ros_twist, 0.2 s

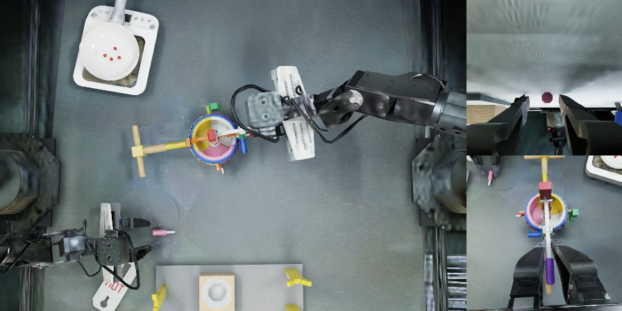R 97 -37 142, -11 63 -77, 98 18 0, 5. L -111 168 13, 4 -82 -57, 100 5 0, 31. Camera 0 7 849, 7 0 -100, 0 -100 0

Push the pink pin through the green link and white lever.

right_twist: {linear: {x: 0.000, y: 0.000, z: 0.000}, angular: {x: 0.00, y: 0.00, z: 0.00}}
right_gripper: {position: 0.000}
left_twist: {linear: {x: -0.006, y: 0.000, z: 0.005}, angular: {x: -0.01, y: -0.03, z: -0.04}}
left_gripper: {position: 0.032}
